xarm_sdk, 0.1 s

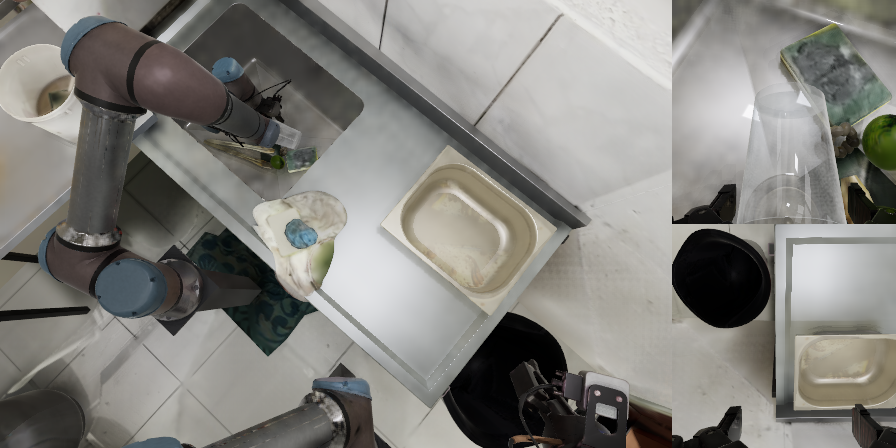R 373 -345 1300, 45 1 -89, 0 100 1, 88. L 528 480 644, 6 -35 -94, -94 -32 6, 88. Camera 264 -24 1893, 13 12 -98, 66 -75 0
right.set_servo_cartesian([373.3, -344.8, 1300.4, 179.2, 27.0, 179.9])
right.set_gripper_position(850)
left.set_servo_cartesian([527.8, 480.3, 644.3, 176.1, -20.2, -69.7])
left.set_gripper_position(850)

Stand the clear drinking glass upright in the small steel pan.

left.set_servo_cartesian([528.6, 480.4, 643.9, 176.2, -20.2, -69.8])
left.set_gripper_position(808)
